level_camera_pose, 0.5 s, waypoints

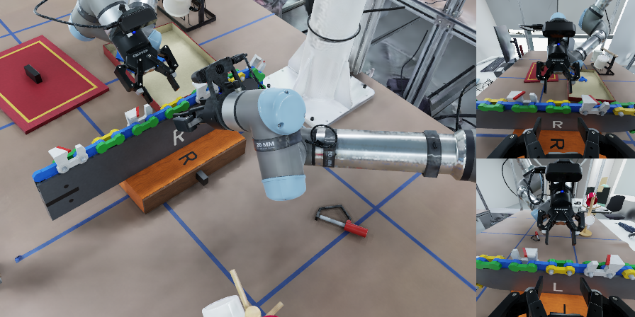R -125 703 807, 56 55 -62, -74 -1 -67, 71. L -59 685 736, -55 59 59, 73 -1 68, 71. Camera 904, 5 75 66, 100 -7 0
R469676452556555438426499433071 L485671434445559559573499568071

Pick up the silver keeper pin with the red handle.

L487669432445559559573499569071
